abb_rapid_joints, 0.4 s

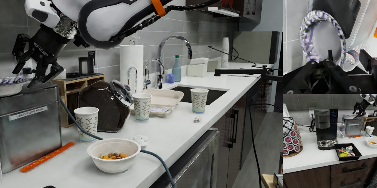R joints 1 19 -1 -99 -12 160 -76, 805 5 267, 66 -6 -75, -75 6 -66, 52. Camera 380 620 372, 17 -96 -21, -98 -18 0
MoveAbsJ [1.4,19.4,-1.0,-99.2,-12.0,160.4,-76.4], vmax, fine, tool0;
g_MoveTo 51.8;

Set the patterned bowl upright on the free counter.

MoveAbsJ [1.2,23.3,-0.9,-95.5,-11.6,160.9,-76.6], vmax, fine, tool0;
g_MoveTo 52.1;
